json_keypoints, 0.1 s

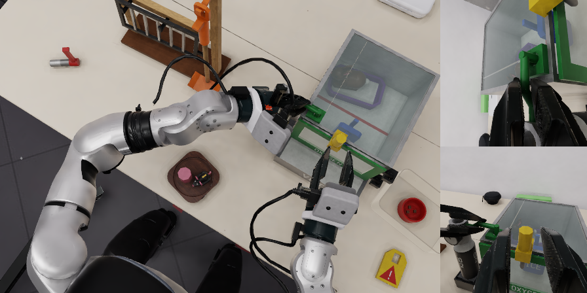R 356 -121 227, 97 26 -1, 26 -97 4, 27. L 419 -34 183, 61 -70 -37, -53 -2 -85, 10. Camera 145 -36 849, 20 12 -97, 52 -85 0
{"right": {"points": [240.1, -152.1, 228.4, 350.1, -98.9, 225.9, 362.1, -144.0, 228.0]}, "left": {"points": [345.0, 49.6, 227.5, 410.6, -34.2, 170.2, 426.5, -33.8, 195.4]}}

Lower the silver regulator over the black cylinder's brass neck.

{"right": {"points": [240.1, -152.1, 228.3, 350.0, -98.3, 226.0, 362.2, -144.4, 228.2]}, "left": {"points": [345.0, 49.5, 227.2, 407.2, -34.5, 164.5, 429.6, -33.9, 200.0]}}
